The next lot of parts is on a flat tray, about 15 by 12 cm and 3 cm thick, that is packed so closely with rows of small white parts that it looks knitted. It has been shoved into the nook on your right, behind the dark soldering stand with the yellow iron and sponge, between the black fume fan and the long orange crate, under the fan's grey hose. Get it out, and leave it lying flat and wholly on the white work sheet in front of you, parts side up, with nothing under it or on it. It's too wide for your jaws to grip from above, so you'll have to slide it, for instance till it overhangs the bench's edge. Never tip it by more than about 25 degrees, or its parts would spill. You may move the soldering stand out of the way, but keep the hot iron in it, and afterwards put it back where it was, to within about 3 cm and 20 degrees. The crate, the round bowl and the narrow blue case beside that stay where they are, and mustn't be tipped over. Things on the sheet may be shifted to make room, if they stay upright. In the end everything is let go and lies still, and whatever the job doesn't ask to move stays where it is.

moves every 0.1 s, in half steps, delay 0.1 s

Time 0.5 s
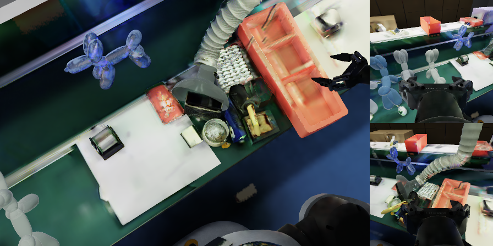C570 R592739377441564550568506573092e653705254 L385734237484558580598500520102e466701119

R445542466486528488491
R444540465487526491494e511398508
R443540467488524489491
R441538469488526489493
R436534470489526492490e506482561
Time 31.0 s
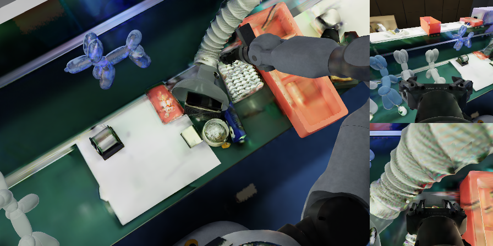C570 R536805424473586544585500553048e604678345 L385734237484558580598500520102e466701119

R509498467487502494500
R511500456487500494500
R516500445487500494500
R519502438487498494500
R519502435486498495500
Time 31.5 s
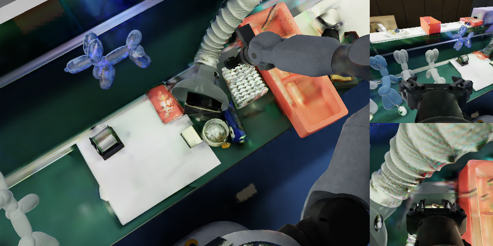C570 R540805417480591536586499551048e605676344 L385734237484558580598500520102e466701119

R521504432485498494500e513478492
R522504427489500495500e518478488
R523504426492498497500
R520506419493498500500
R523506418
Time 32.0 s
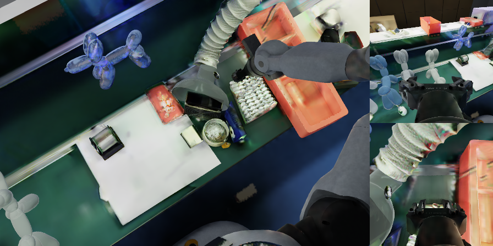C570 R548805401484595528586499551048e613672340 L385734237484558580598500520102e466701119

R523506416
R523504418
R521504417
R520502419e546500462
R519502421e545504461
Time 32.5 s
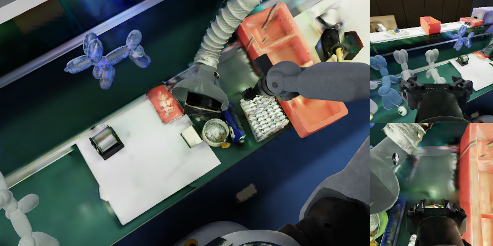C570 R555805384485595528586499551048e626673331 L385734237484558580598500520102e466701119

R520502426
R513502436
R509502445
R497496476
R487494498
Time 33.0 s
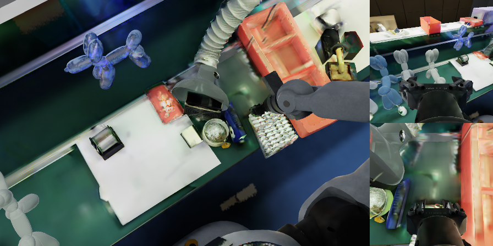C570 R561805371485595527586499551048e636676321 L385734237484558580598500520102e466701119

R484476508
R487458515
R485442511508508510500e541526448
R484436501513516516500e568576406
R484462491508510513500
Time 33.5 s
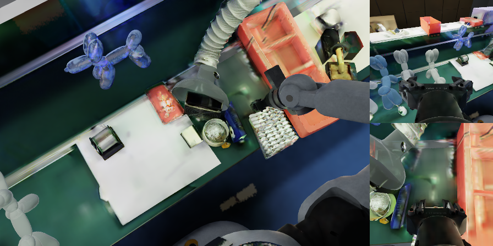C570 R561798373484594529588500548048e640678316 L385734237484558580598500520102e466701119

R481480499504502508500
R489488505
R490492503
R492492501
R492492501
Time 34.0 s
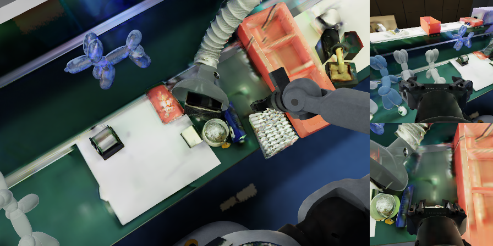C570 R559795372481593532589502546048e645685308 L385734237484558580598500520102e466701119

R494494501
R496498502
hold
hold
hold
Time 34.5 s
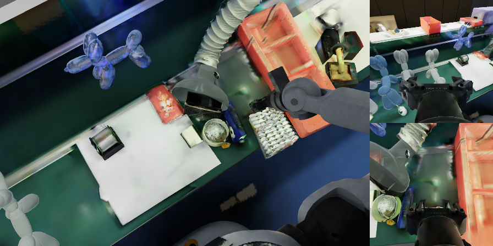C570 R559794372481593533589502546048e646686306 L385734237484558580598500520102e466701119

hold
R509498484500506514500
R519494469499514529500
R520492461499520536500e541582348
R521488463500520534500e525528374
R528492461500518532505
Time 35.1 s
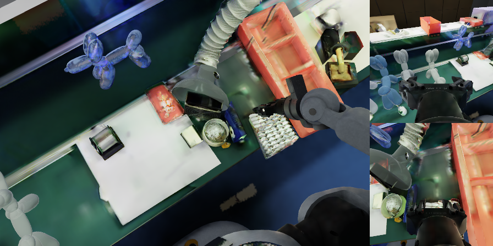C570 R561792367466587535590520538048e653701284 L385734237484558580598500520102e466701119

R529494462500518532505
R528492464500518532505e508480405
R530494465500518532500e508460423
R533498460498516530500
R538502460498518530500
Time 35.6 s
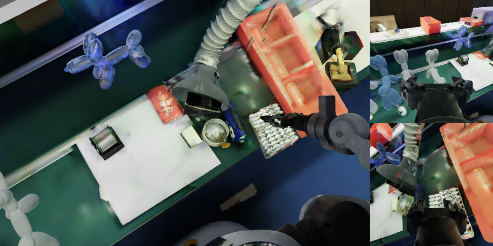C570 R565789359448575541585545526053e655700260 L385734237484558580598500520102e466701119

R538500463501518530500e493478429
R539502459498518530500e492476438
R539506454496518529506
R540506457498518530506
R540508457500518532505
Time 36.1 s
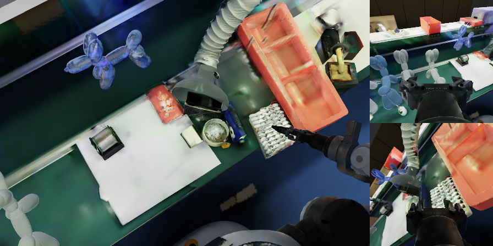C570 R573787348433554551569571514057e652697239 L385734237484558580598500520102e466701119

R543510459498520530500
R542510458498518530500
R538506460500518532500
R537514465500518532500
R532522469500518532500
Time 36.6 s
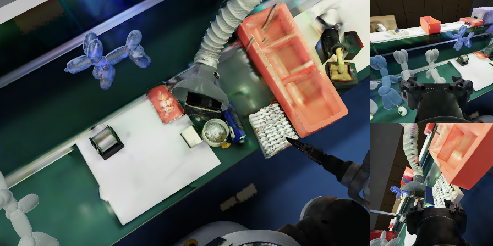C570 R582787337428533562546589506060e646701227 L385734237484558580598500520102e466701119

R528532478498518530506
R522540483497518532506
R514546490498516530506
R509546494500514524500
R507538497499510519500
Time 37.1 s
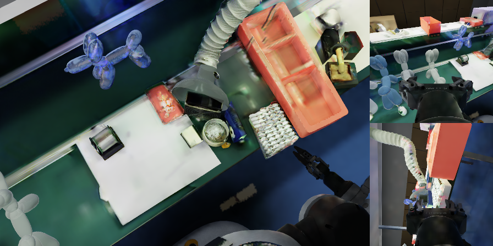C570 R587794333432513572519598501066e640714223 L385734237484558580598500520102e466701119

R504524498499506512500
R506520499499506509500
R503518500500506510500
R501520498500504510500
R501518498499504509500
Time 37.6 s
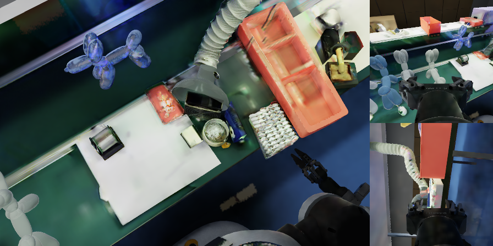C570 R588799332435505576508600500067e636723224 L385734237484558580598500520102e466701119

R503516500498504506500
R503514500500504507500
R503512500500504507500
R501514498500504507500
R501508498
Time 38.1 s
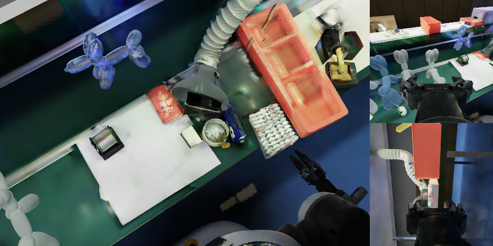C570 R588802332437501578502600500067e633727224 L385734237484558580598500520102e466701119

R500504500
hold
hold
R482500522
R466500545
R459494552
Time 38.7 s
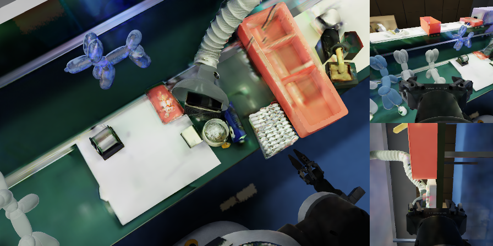C570 R586804335438501579500600499067e632730225 L385734237484558580598500520102e466701119

R462494544
R470496535
R477496530
R485498518
R489498512
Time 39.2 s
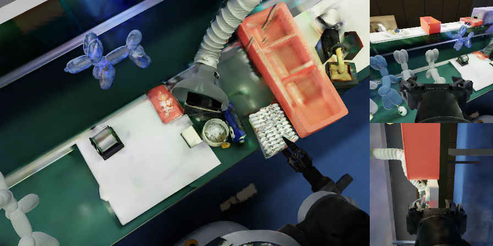C570 R579804343438500579500600500067e630734228 L385734237484558580598500520102e466701119

R495500507500500500460
R498498503500500500460
R499498502500500500460
R499500502500498500464
R500502500498498499473
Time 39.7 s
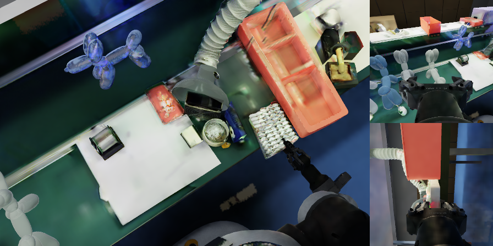C570 R578803345438499579499600500028e630735229 L385734237484558580598500520102e466701119

R500502500498500499473
R500502500498500499473
R497490498
R495476497
R489442492
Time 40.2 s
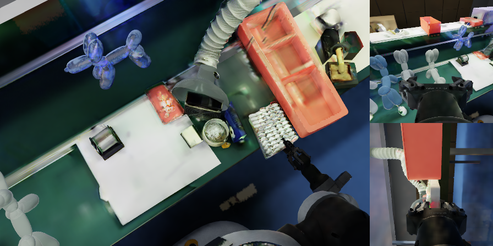C570 R578802345438501578500600499028e631733228 L385734237484558580598500520102e466701119

R487416491
R487422491
R489442495
R496468499
R500484500
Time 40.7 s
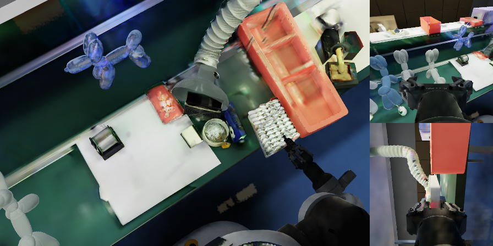C570 R575789343438501578500600498028e633725222 L385734237484558580598500520102e466701119

R502494501
R502494501
R502494501
R502494501
R500496500
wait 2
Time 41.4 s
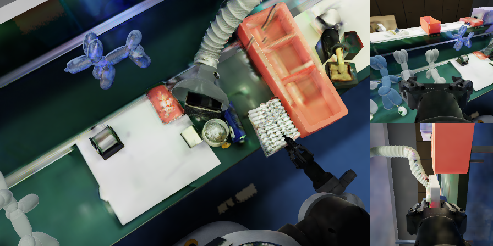C570 R575788343438501578500600499028e634724221 L385734237484558580598500520102e466701119

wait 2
R476500486502496501490
R453500469500490500490
R439502462500488500490
R439500462500488500490
R439500462499488502490
R440500460500488500490
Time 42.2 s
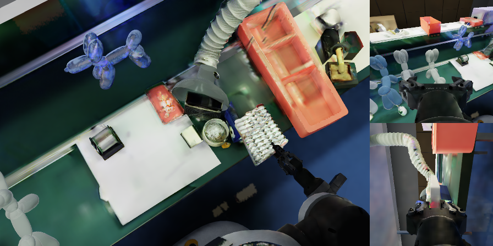C570 R563787335431500573500600500028e633724220 L385734237484558580598500520102e466701119

R440502460500488500490
R440502460499488502490
R440500463499488502490
R439500465500488500490
R438498463500488500490
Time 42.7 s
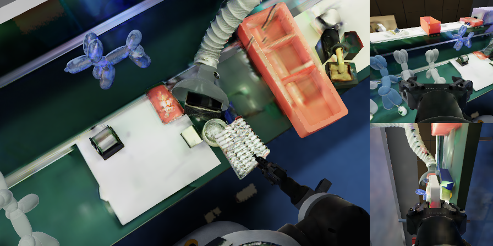C570 R549788325424500565500600500028e632724219 L385734237484558580598500520102e466701119

R438498463500488500490
R438498463500488500490
R439498465499490502490
R438498463499490502490
R439498462502488501490e504510512
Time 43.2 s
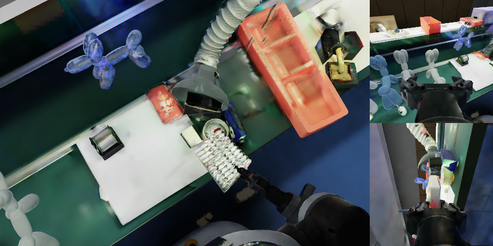C570 R535788317419501558501600499028e631725219 L385734237484558580598500520102e466701119

R439500465502488501490e505512518
R440504463499486502490
R447512468499488502490
R454524472500492500490
R464540477
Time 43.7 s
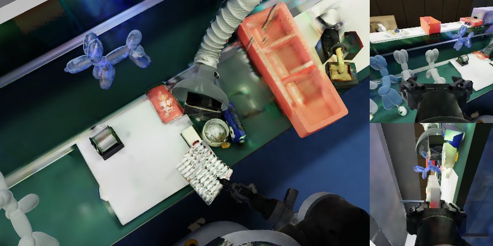C570 R520789307413500549500600500028e630729222 L385734237484558580598500520102e466701119

R474542484
R481538489
R486532492e495520518
R489526492e499516522
R490522493
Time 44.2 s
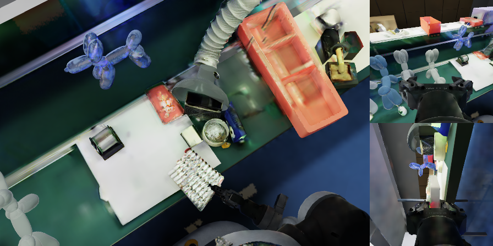C570 R515798304413500549500600500028e627735223 L385734237484558580598500520102e466701119

R492518494
R494516498
R493514495
R493512495
R493512495e503508517
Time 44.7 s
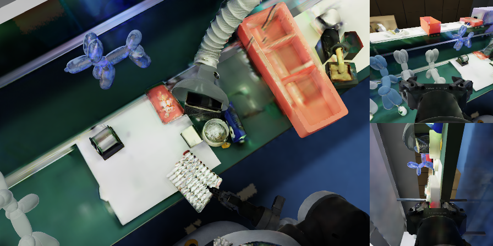C570 R514801303413500548500600500028e626737225 L385734237484558580598500520102e466701119

R494512498e505508521
R495508497500498500519
R497504498500498500519
R497502498500498500517
R498504499500498500505
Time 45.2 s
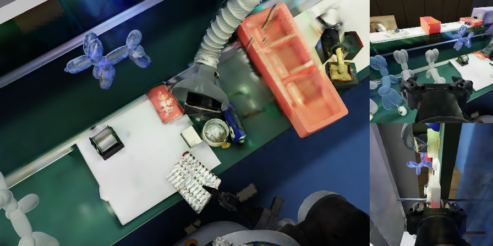C570 R513803303412500548500600500043e626738227 L385734237484558580598500520102e466701119

R498504499
R498506499
R497504498
hold
hold
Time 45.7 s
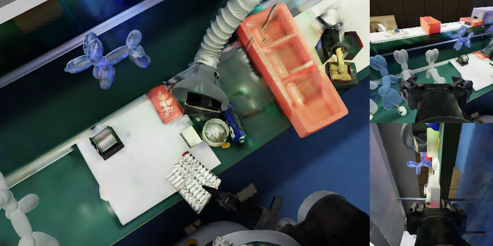C570 R513803303412500548500600500046e627737227 L385734237484558580598500520102e466701119

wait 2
R526500484496500495500
R550500467494500491500
R563500459494500488500
R564498462495502489500
R538496478489502480478
R512496494485500470478
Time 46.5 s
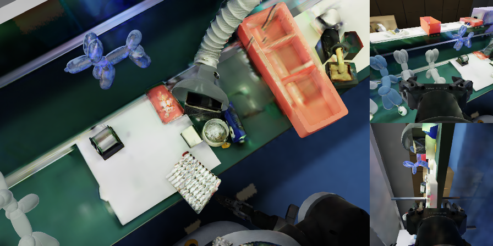C570 R523803296412508548507600496046e633728224 L385734237484558580598500520102e466701119

R497480505485500470462
R497478505485500470473
R482480512492500484486
R468482521e487516491
R457492531e476540496
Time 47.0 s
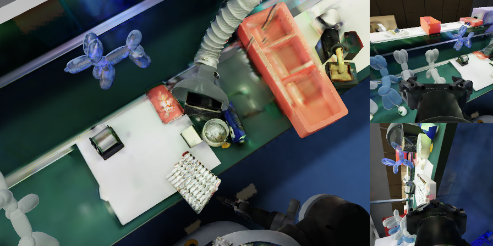C570 R524804295418537544532593482000e639715221 L385734237484558580598500520102e466701119

R446494538
R440492541
R440492541
R441492539
R441492539
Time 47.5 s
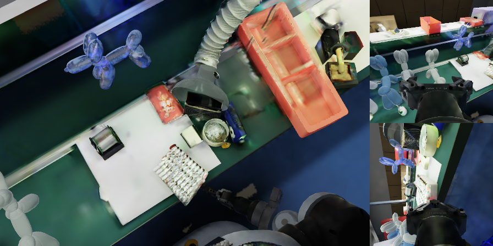C570 R510804304418537544533593482000e632728223 L385734237484558580598500520102e466701119

R463492525
R468494521
R465498522
R464496524
R481498513e498518520
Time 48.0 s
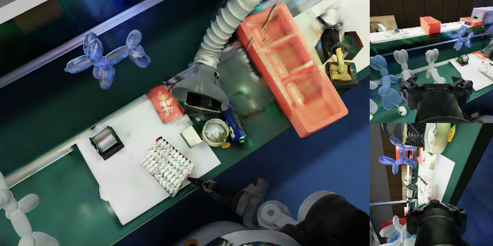C570 R500803311418537544532593483000e626737226 L385734237484558580598500520102e466701119

R483500510e501514523
R482502512
R484500513
R488500511
R489500509
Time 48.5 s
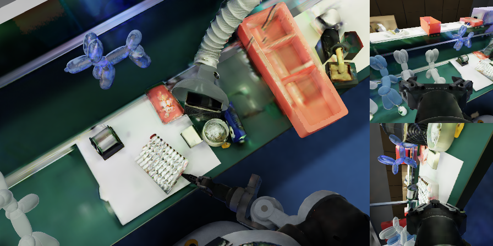C570 R496803313418536544532593483000e625741229 L385734237484558580598500520102e466701119

R487500508
R488500506e500508517
R490500508e503508520
R493500507
R497500505
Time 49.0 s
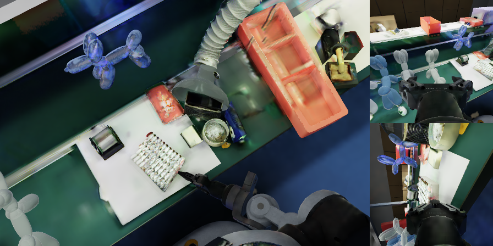C570 R493803315418536544532593483000e624743232 L385734237484558580598500520102e466701119

hold
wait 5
R520484489
R539468476
R552462485503502495514
R552464502504502491506
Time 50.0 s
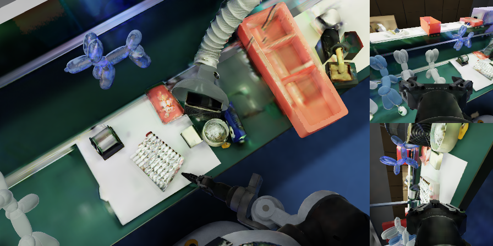C570 R497799313419537545532593483001e628739231 L385734237484558580598500520102e466701119

R553464522505502486505
R555466534507502483500
R554464538510504482500
R552466537510504482500
R552466534508502481505
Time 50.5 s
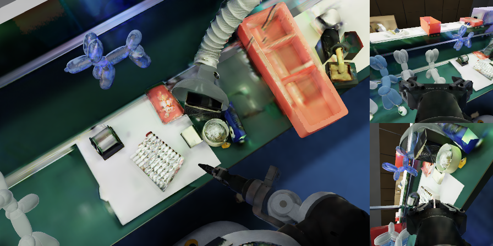C570 R511792320426545549545588486005e636729230 L385734237484558580598500520102e466701119

R552466537508502481505
R552464537509502484506e517470497
R552466537509504484500e513472495
R554468535508504481505
R551468536508502481500
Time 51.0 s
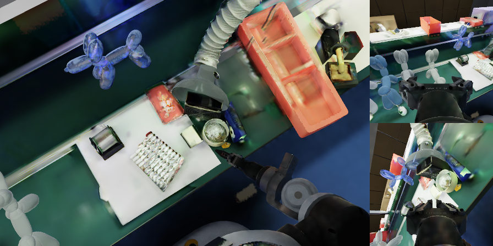C570 R525785329436553555558581490011e641721231 L385734237484558580598500520102e466701119

R551466536508502481505
R551468536508502481500
R551468536508502481505
R552470537508502481500
R550470537508502481505
